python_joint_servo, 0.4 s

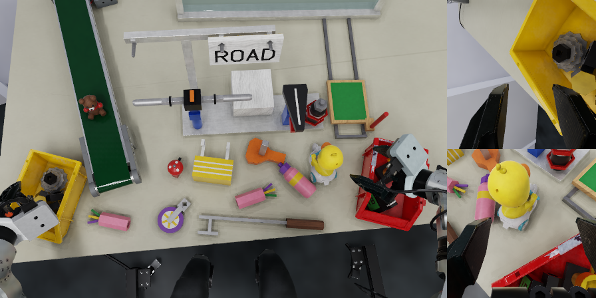R joints -48 -93 53 24 71 14 63, 311 -272 118, 49 60 -63, 71 -70 -11, 77. L joints 3 58 44 4 22 -15 -60, 262 394 124, 80 7 -60, -57 -24 -78, 36. Camera 138 14 821, 28 0 -96, -2 -100 0
right.servo_j([-0.833, -1.624, 0.922, 0.413, 1.240, 0.248, 1.095])
right.gripper.move(0.077)
left.servo_j([0.044, 1.011, 0.763, 0.071, 0.387, -0.263, -1.043])
left.gripper.move(0.036)

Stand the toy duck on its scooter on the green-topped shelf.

right.servo_j([-0.646, -1.595, 0.919, 0.282, 1.309, -0.135, 0.972])
left.gripper.move(0.037)
